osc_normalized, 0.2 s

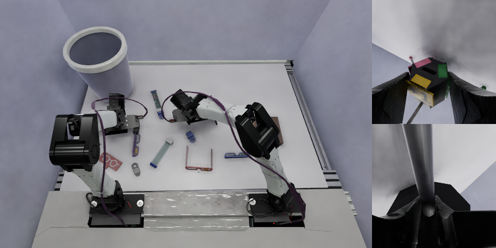R 400 -56 54, 52 -20 -83, 85 20 49, 19. L 348 415 32, 37 42 -83, -88 -13 -46, 54. Camera -112 42 851, 49 0 -87, -1 -100 0

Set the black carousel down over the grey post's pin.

[0.000, 0.001, 0.018, 0.001, 0.005, 0.002, 1.00, 0.002, 0.003, 0.020, 0.010, -0.002, -0.002, 0.70]
